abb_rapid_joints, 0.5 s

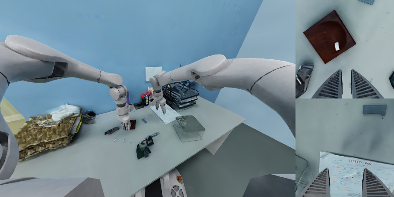R joints 31 -5 -128 -55 19 -5 68, 504 -100 98, 16 -19 -97, 77 64 0, 79. L joints -43 35 136 -92 -136 57 22, 329 198 56, -1 1 -100, -49 -87 0, 21. Base. Camera -120 26 603, 86 0 -50, -1 -100 -1
T_ROB_R: MoveAbsJ [30.8,-5.1,-128.4,-54.6,19.0,-4.9,68.2], vmax, fine, tool0;
T_ROB_R: g_MoveTo 79.1;
T_ROB_L: MoveAbsJ [-42.8,34.8,135.9,-91.5,-136.4,56.7,21.8], vmax, fine, tool0;
T_ROB_L: g_MoveTo 20.6;
Set_base [0.0,0.0,0.0];

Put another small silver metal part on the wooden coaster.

T_ROB_R: g_MoveTo 79.7;
T_ROB_L: MoveAbsJ [-45.6,40.8,137.2,-102.3,-132.1,55.4,22.5], vmax, fine, tool0;
T_ROB_L: g_MoveTo 22.4;
Set_base [-0.1,0.1,0.0];
